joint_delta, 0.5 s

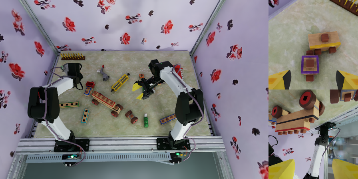R joints 18 101 84 -77 -55 79, 251 -79 187, -30 76 -57, -91 -41 -8, 48. L joints -3 104 61 -8 -28 -33, 446 361 74, 58 45 -68, 64 -77 4, 58. Camera -121 -44 912, 48 -3 -88, -2 -100 2

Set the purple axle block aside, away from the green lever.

L496526517461486483499
